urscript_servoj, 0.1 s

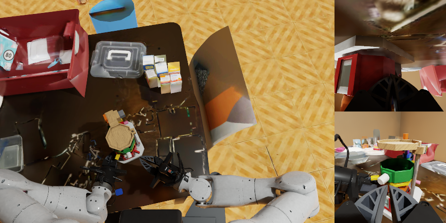R joints -38 -38 -23 -121 41 -17 -26, 291 69 150, 49 86 -18, 87 -49 2, 4. L joints 23 -32 54 -122 123 39 -71, 337 211 61, 89 -8 -45, 10 100 2, 3. Camera 69 -40 1194, 38 2 -92, 1 -100 -1
servoj([-0.6605, -0.6595, -0.4007, -2.1055, 0.7152, -0.2922, -0.4580]) # right
rq_move(244) # right
servoj([0.3950, -0.5572, 0.9446, -2.1259, 2.1391, 0.6873, -1.2434]) # left
rq_move(247) # left

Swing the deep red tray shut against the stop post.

rq_move(246) # right
servoj([0.4723, -0.6171, 0.9033, -2.0954, 2.2171, 0.7188, -1.3677]) # left
